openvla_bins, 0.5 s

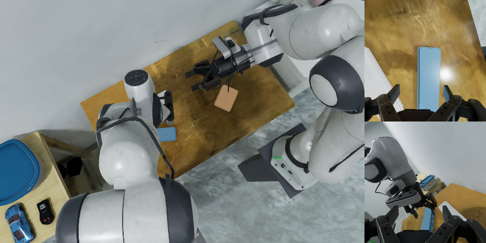R 21 -143 948, -92 39 6, -23 -64 73, 87. L -114 21 1058, 5 43 90, 11 89 -43, 88. Camera 1103, 0 -23 -97

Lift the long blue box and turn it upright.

128 128 128 128 129 128 253 128 128 128 127 128 128 255
